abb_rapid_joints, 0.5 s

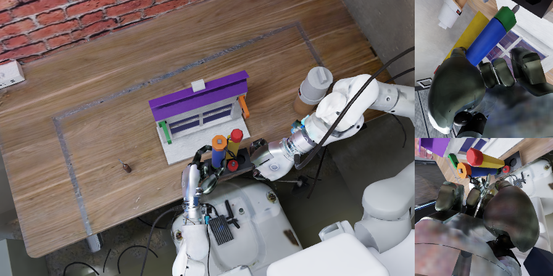R joints 0 -72 -34 -142 -5 60 45, 281 -76 338, 20 -3 -98, 24 -97 8, 9, tips 44 -151 234, 44 -167 235, 32 -140 150, 53 -143 142, 67 -149 120. L joints 93 28 19 -124 13 -11 19, 367 12 198, 33 -94 -2, 94 33 -1, 38, tips -9 142 239, -8 193 238, 4 149 142, 22 153 132, 41 163 118. Camera 101 162 1357, 28 -12 -95, -39 -92 0
T_ROB_R: MoveAbsJ [-0.1,-72.3,-34.1,-142.0,-4.7,60.1,44.6], vmax, fine, tool0;
T_ROB_R: g_MoveTo 8.6;
T_ROB_R: Set_thumb [43.9,-150.8,234.5];
T_ROB_R: Set_index [44.3,-167.5,234.8];
T_ROB_R: Set_middle [31.6,-140.0,149.9];
T_ROB_R: Set_ring [53.2,-143.4,142.4];
T_ROB_R: Set_little [67.0,-149.0,119.6];
T_ROB_L: MoveAbsJ [93.4,28.4,19.0,-123.7,13.0,-11.2,18.5], vmax, fine, tool0;
T_ROB_L: g_MoveTo 38.1;
T_ROB_L: Set_thumb [-9.2,142.2,239.4];
T_ROB_L: Set_index [-8.3,192.8,237.7];
T_ROB_L: Set_middle [4.1,149.3,142.3];
T_ROB_L: Set_ring [22.0,153.2,132.1];
T_ROB_L: Set_little [40.7,162.5,118.3];

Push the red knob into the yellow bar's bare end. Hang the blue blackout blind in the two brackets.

T_ROB_R: MoveAbsJ [4.5,-65.6,-38.1,-136.1,1.1,50.0,53.9], vmax, fine, tool0;
T_ROB_R: g_MoveTo 7.3;
T_ROB_R: Set_middle [31.6,-140.1,149.8];
T_ROB_L: MoveAbsJ [87.5,35.1,17.1,-118.1,3.3,-19.4,7.9], vmax, fine, tool0;
T_ROB_L: g_MoveTo 0.0;
T_ROB_L: Set_index [-8.2,192.6,237.7];
T_ROB_L: Set_middle [4.1,149.4,142.3];
T_ROB_L: Set_ring [22.1,153.1,132.1];
